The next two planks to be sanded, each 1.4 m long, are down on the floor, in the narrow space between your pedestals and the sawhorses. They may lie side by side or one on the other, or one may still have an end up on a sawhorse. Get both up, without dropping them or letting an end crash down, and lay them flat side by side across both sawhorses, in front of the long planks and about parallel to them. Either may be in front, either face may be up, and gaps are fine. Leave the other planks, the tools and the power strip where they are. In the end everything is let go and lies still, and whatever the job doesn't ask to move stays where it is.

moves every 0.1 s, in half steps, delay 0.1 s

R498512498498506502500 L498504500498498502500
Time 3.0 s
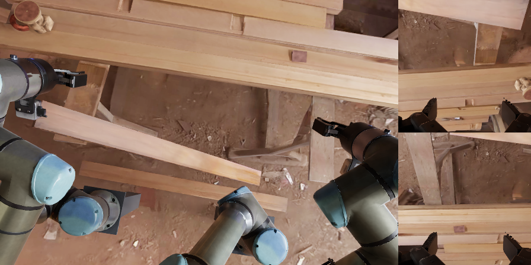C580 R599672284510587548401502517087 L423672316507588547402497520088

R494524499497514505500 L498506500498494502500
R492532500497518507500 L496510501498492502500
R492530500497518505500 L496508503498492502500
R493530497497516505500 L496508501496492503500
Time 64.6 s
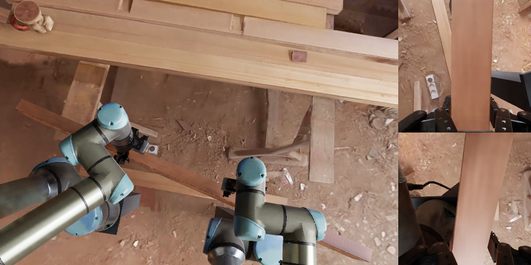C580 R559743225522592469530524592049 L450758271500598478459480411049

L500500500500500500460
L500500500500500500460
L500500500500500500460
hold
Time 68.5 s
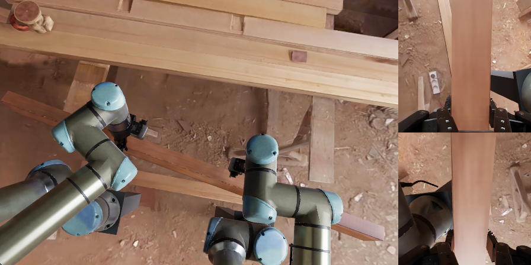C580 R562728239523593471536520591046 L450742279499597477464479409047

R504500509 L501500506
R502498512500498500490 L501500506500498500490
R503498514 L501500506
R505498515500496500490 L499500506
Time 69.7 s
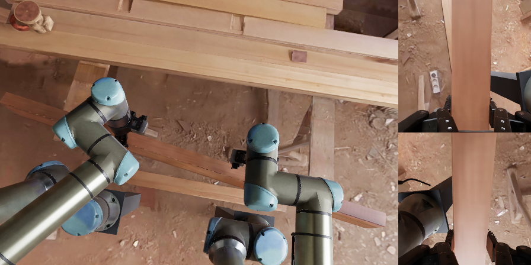C580 R564729246524593471532520592046 L450742283500597477467478408047

R504500511 L501498504
R504500509 L501500506
R502500510 L501500504500498500490
R502500510500498500490 L501500506
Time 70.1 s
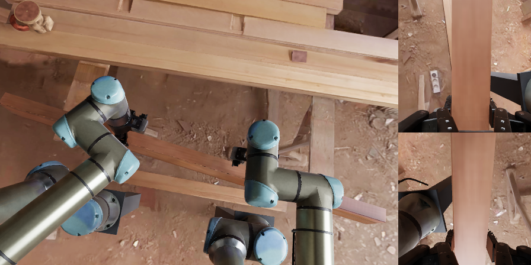C580 R564728248524593471532520593046 L451742283500597477468478408047

R502500510 L501500504
R502500510 L501500504
R502500510500498500490 L501500504
R502500508 L501500504500498500490
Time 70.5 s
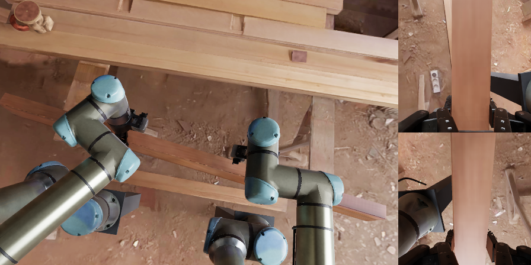C580 R565729250524593472531521593046 L451742284500597477469478407047

R502498508
R501498506 L501500504
R501498506500498498490
R501500506
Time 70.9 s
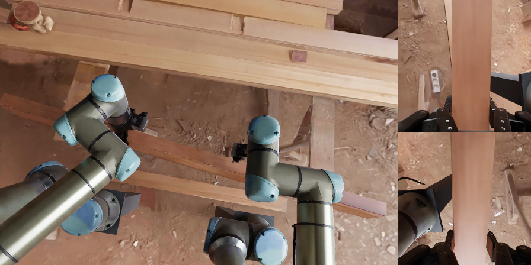C580 R565728251524593472530520593046 L451742284501597477470478407047

R501500506
R501500506 L500500502
R501500506 L501500504500498500490
R502498508500498500490
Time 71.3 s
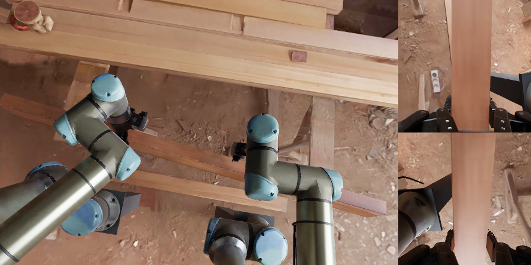C580 R565729252525593472530521593046 L451742285501597477470478407047

R504500507
R503498504
R500500502 L500500502
R501500504
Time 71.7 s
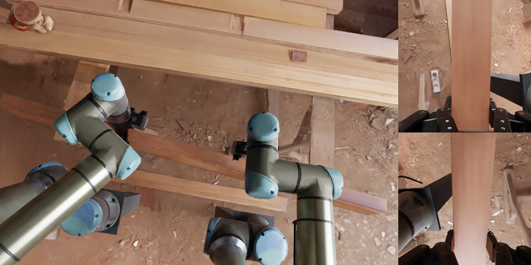C580 R565728253525593472529521593045 L451742285501597477471478407047

R501500504 L500500502
hold
hold
hold
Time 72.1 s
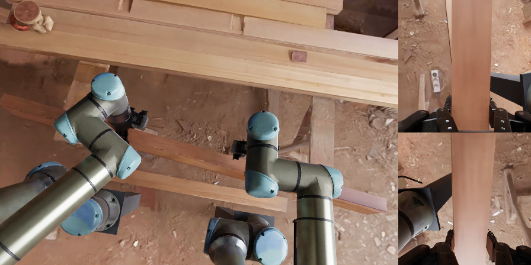C580 R565728253525593472529521593045 L451742285501597477471478407047

hold
R501500504 L500500502
R501500506
R502500510500498500490 L501500504500498500490
R502500510
R503502514500496500490 L501500504498496500490
R503502514 L499502504
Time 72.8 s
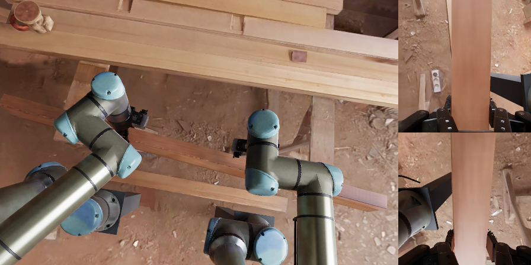C580 R566729255525593472528521594045 L451742286501597477472478407047

R503504516 L499502506
R503504516500498502490 L499504506500498500490
R504506518500496502490 L499506506500496500490
R504506518 L499506506
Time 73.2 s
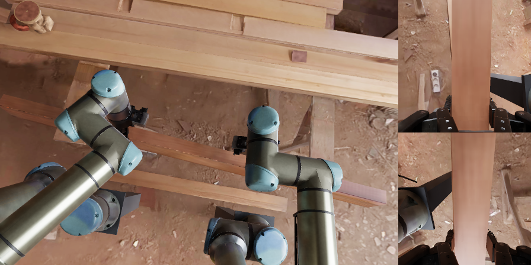C580 R566729258525593473526520594045 L451742287502597476473478406047

R504508518 L499508504
R503510516498498500490 L499508506500498502490
R504510518 L499510506
R503510516500496500490 L499510504500496502490
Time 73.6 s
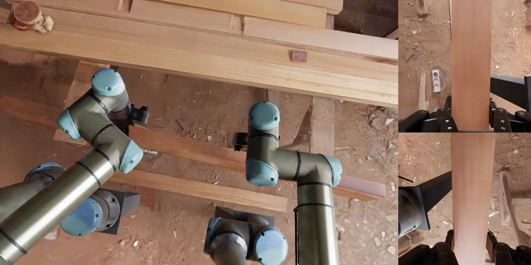C580 R567731262525593473525521595045 L451744288501597476475478406047

R503512514 L501510504
R503514514 L499512504
R502516512498498500490 L499514504498498500490
R503516514 L499514504
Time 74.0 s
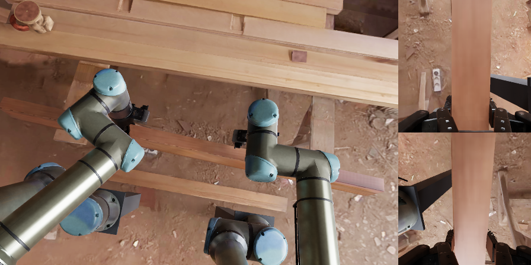C580 R568733264526593473524521595045 L451746290502597477477478405047

R502516512498496500490 L498514502498496500490
R502516512 L498514502
R502518510 L498516502
R502520508500498502490 L498516502500498502490
